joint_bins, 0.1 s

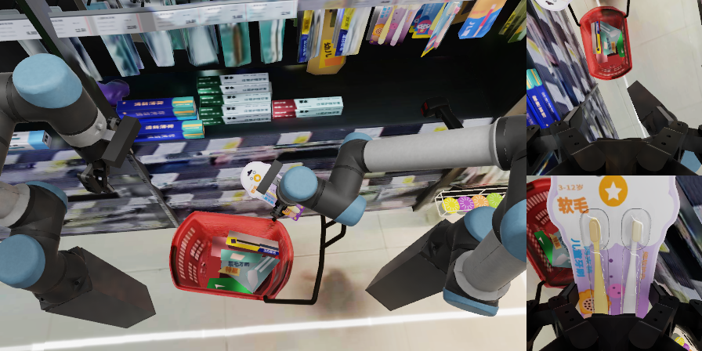R joints -161 -78 121 -143 -104 8, 165 -89 14, 29 4 -96, 78 -59 21, 81. L joints -204 -116 100 -75 -90 18, 124 280 324, 0 -1 -100, -94 34 0, 85. Camera -253 -8 1024, 44 -2 -90, -7 -100 -1

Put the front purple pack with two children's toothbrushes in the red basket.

133 142 114 138 134 123 123 128 128 128 128 128 128 255
